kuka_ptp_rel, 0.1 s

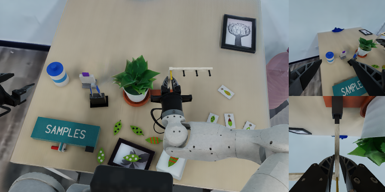R joints -21 -52 -25 -110 -113 25 71, 502 -59 162, 98 13 -16, -14 99 0, 12. L joints 129 -42 -152 -120 -39 53 -48, 356 415 285, 77 -29 -57, -34 -94 1, 80. Camera 20 -25 988, 43 6 -90, 13 -99 0

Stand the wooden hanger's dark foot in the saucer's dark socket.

R: PTP_REL {A1 -0.35, A2 -0.24, A3 -0.13, A4 0.58, A5 -0.21, A6 0.37, A7 -0.12}
R: GRIP(0.0)
